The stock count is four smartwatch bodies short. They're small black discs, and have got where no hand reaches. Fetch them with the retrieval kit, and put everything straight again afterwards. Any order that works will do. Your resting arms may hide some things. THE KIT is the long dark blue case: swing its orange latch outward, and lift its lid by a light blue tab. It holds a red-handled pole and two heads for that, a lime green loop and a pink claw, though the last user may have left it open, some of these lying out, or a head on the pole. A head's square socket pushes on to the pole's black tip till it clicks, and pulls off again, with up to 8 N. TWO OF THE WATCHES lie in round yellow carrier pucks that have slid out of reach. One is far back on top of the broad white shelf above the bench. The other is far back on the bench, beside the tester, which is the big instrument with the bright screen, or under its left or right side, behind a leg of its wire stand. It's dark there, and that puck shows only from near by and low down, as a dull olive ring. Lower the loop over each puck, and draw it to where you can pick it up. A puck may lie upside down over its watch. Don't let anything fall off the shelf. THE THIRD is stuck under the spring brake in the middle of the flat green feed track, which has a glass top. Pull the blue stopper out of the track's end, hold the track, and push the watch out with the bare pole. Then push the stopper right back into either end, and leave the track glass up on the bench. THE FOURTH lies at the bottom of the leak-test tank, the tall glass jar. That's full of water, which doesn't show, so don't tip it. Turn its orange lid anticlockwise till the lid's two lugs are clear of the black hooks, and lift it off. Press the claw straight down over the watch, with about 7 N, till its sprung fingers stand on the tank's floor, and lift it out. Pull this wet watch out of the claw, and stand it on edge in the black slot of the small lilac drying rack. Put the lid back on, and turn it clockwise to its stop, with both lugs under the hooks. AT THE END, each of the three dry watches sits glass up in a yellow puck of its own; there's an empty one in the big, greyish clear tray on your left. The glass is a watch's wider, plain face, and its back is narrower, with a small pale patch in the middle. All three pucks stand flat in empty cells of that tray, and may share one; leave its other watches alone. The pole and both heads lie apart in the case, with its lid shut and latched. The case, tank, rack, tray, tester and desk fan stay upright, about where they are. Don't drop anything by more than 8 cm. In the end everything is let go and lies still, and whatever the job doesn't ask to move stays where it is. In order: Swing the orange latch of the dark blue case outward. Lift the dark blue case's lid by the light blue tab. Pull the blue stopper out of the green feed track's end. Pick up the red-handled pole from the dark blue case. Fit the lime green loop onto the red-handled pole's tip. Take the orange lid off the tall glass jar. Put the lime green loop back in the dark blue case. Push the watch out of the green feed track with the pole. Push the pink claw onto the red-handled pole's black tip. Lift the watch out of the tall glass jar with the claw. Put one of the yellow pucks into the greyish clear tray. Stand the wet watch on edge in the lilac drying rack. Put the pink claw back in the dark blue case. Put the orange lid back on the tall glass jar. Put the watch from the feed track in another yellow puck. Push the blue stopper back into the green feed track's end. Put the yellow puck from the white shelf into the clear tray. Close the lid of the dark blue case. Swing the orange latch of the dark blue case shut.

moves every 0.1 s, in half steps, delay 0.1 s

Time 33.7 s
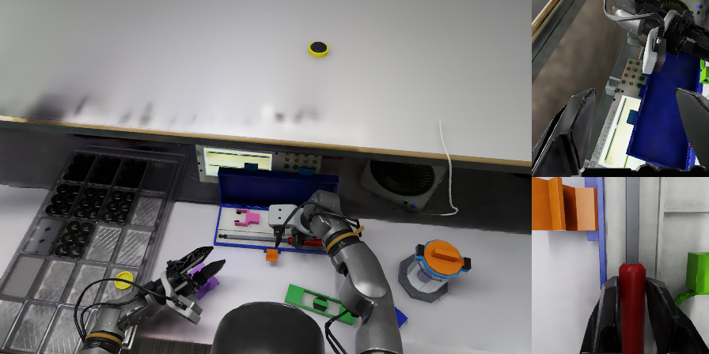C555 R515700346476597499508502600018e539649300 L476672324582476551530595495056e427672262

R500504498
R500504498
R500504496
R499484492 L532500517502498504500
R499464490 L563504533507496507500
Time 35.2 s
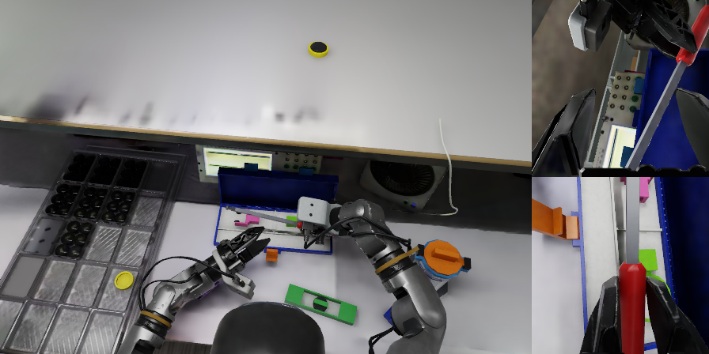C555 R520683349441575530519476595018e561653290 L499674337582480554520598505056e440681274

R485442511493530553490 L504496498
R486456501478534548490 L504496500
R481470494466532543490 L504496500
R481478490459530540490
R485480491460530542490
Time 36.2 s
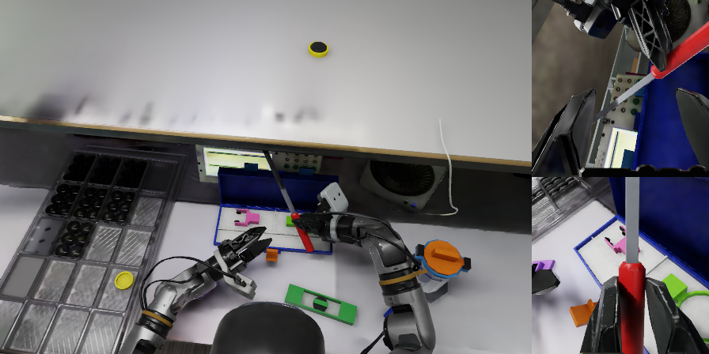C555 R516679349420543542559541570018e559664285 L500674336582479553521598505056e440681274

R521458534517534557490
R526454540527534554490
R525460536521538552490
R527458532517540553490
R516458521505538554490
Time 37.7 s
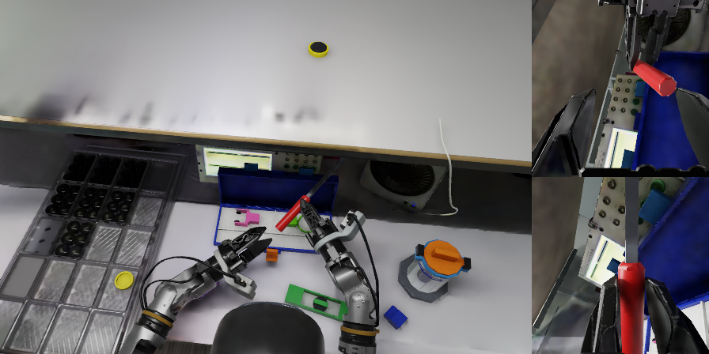C555 R521671354455497589535592521018e538684269 L500674336582479553521598505056e440681274

R487484493504496502490e518500496 Le500500500
R483484485489504517490
R483484487489504517490e487506489 Le500500500
R487480491497502514490e497502492 Le500500500
R496488496e518498498 Le500500500
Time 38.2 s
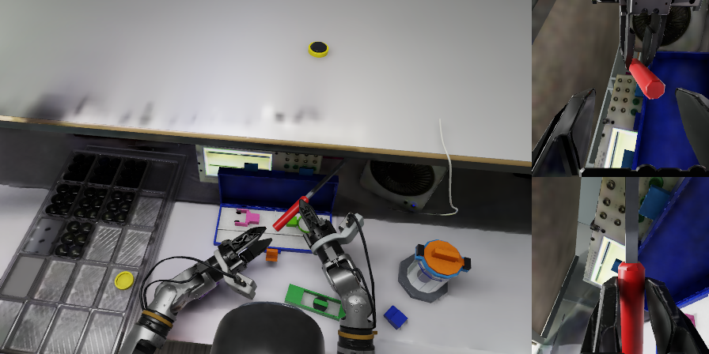C555 R519670353458499591528595515018e539684268 L500674336582479553521598505056e440681274

R491490495e518498498 Le500500500
R485490487487506517490
R487490489487506517490
R491488491493504511490
R498492496
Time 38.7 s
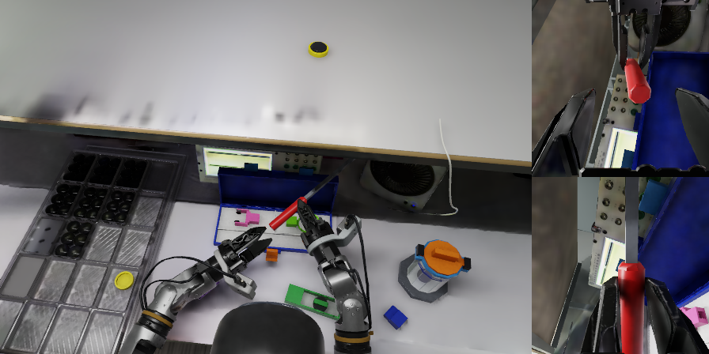C555 R518670352461501592522597508018e538685267 L500674336582479553521598505056e440681274

R498494498
R496496498
R496496498
R496496498
R498496498
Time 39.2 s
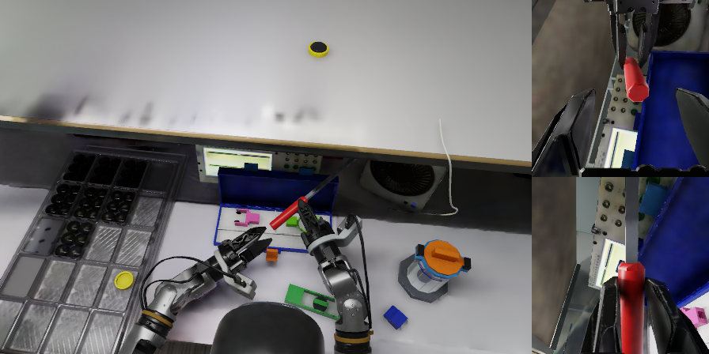C555 R518669351461501592522597508018e538685267 L500674336582479553521598505056e440681274

hold
hold
hold
hold
L505498510500500500478
L510498519500500500478
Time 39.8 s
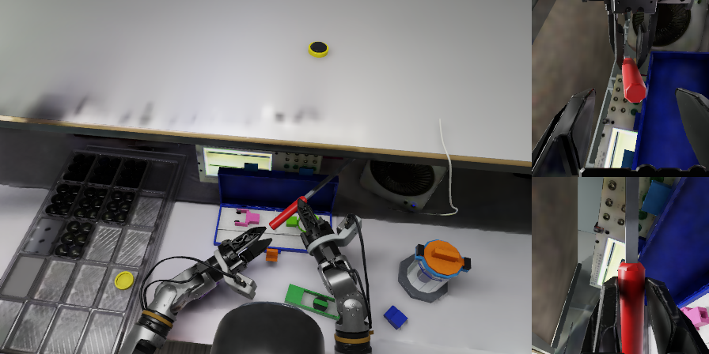C555 R517669351461500592522597509018e538685267 L500673337582479553521598506046e441681275

L512500525500500500488
L512506527
L514504525
L514502521
L511502515
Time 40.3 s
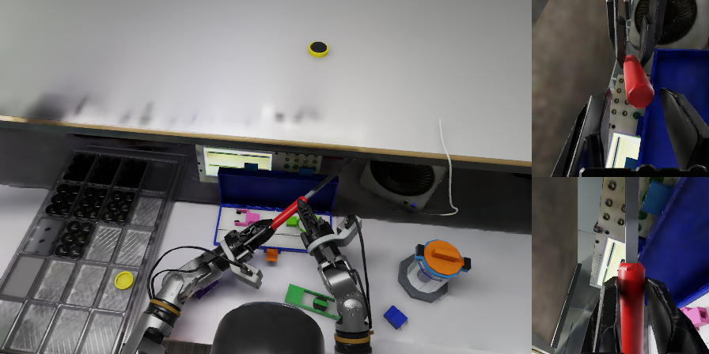C555 R518669351461500592522597509018e538685267 L504672342582479553521597506034e444681280

L511502513
L511500511
L513500509
L513500509
L509500507
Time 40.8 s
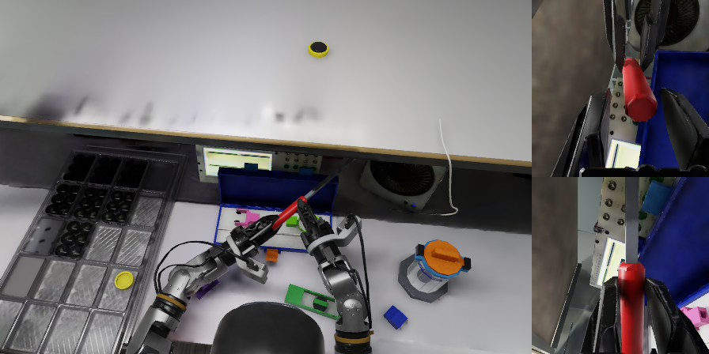C555 R518669351461500592522597509018e538685267 L506672344582479553521597506034e446681282

L505500506
hold
L500500502500498500466
L500500502500500500466
L500500500500500500480
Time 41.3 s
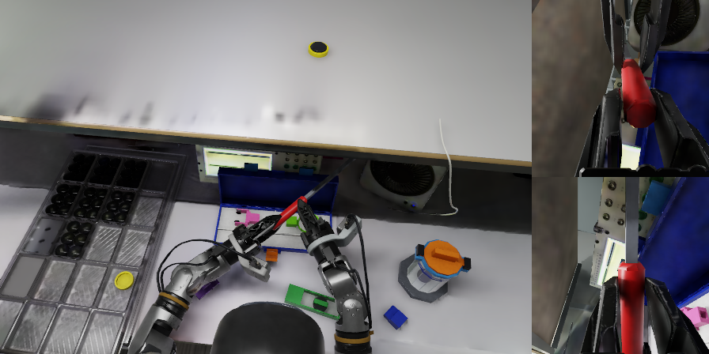C555 R518669351461500592522597509018e538685267 L507672344582479553521598506018e446681282

L500500500500500500483
L498500502500500500483
L500500500500500500483
L500502500
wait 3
R500500500500500500527
R500500500500500500527
R500500500500500500521
hold
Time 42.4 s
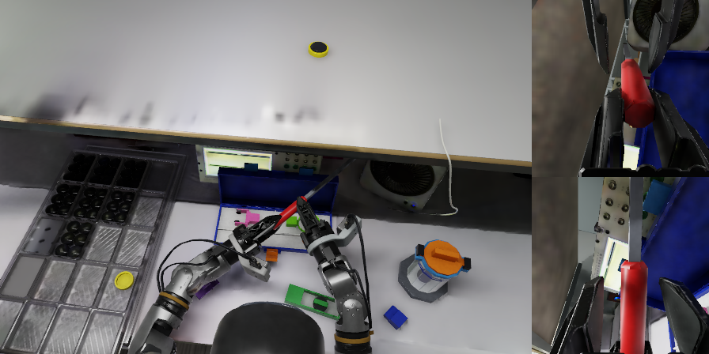C555 R517669351460500592522597509043e538685267 L507672345582479553521598506018e447681283

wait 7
L496498504
L495500510
L493500515
L491500517
L483484518485510491490
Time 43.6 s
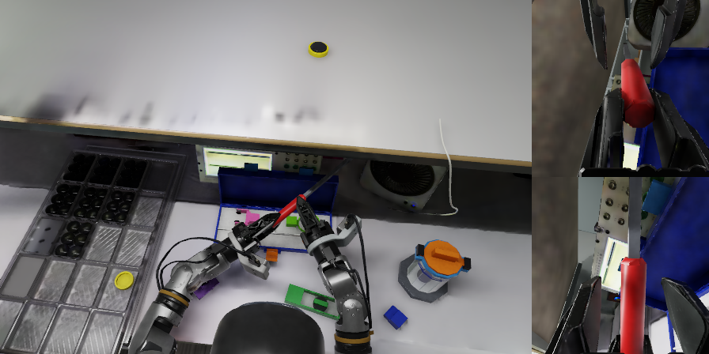C555 R517669351460500592522597509043e538685267 L506672346582479553521598506018e447679285

L472468521473520484490
L462452519459528473490
L456448520455530468490
L453446512453528464490
L451446508451526464490
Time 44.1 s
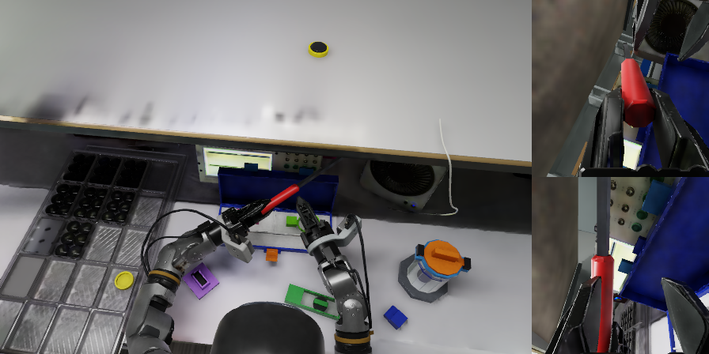C555 R517669351460500592522597509043e538685267 L500664350588479543534590474018e445673290

L448444501450520462490
L449446494450518462490
L450450478448510462490
L453458464446506463490
L443472443447498469490
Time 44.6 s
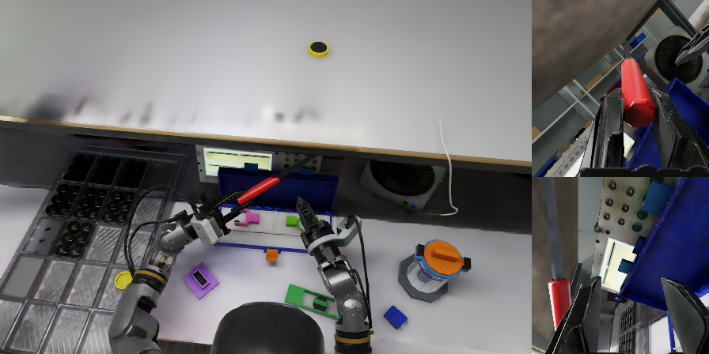C555 R517669351460500592522597509043e538685267 L489657346586475544549562439018e437669285

L428472434451490470490
L409482428464486479490
L405486428474486484490
L396490433485486491490
L394496437492486497490e477448418
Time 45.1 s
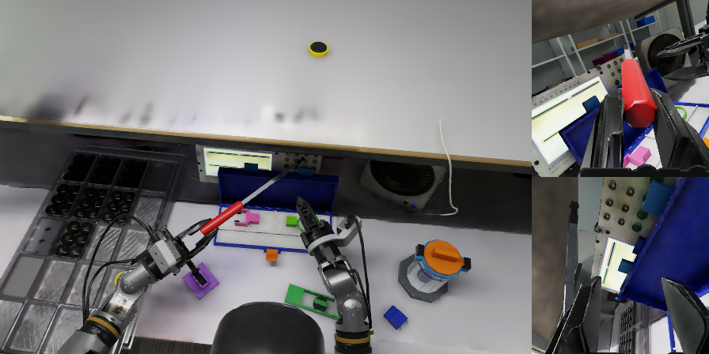C555 R517669351460500592522597509043e538685267 L470661330578483561562531428018e422660263

L392500439496488500490e489462427
L390502442500486504490
L396510435492484505490
L403518426484482499490
L454510432473480486490
